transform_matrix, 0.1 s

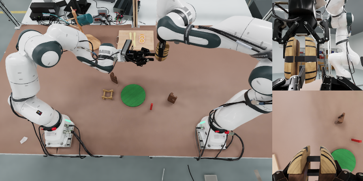R 360 -167 369, -2 -7 -100, -97 24 0, 83. L 341 -112 337, -26 -93 27, -96 27 1, 38. Camera -281 -27 1123, 44 2 -90, 2 -100 -1
right matrix: -0.241 -0.970 -0.018 0.360 -0.968 0.242 -0.075 -0.167 0.077 -0.001 -0.997 0.369; gripper: 0.083
left matrix: 0.087 -0.961 -0.261 0.341 0.258 0.275 -0.926 -0.112 0.962 0.014 0.272 0.337; gripper: 0.038

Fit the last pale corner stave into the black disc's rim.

right matrix: -0.238 -0.971 -0.017 0.359 -0.968 0.239 -0.080 -0.167 0.082 -0.003 -0.997 0.368; gripper: 0.044
left matrix: 0.074 -0.959 -0.273 0.358 0.234 0.283 -0.930 -0.064 0.969 0.005 0.246 0.322
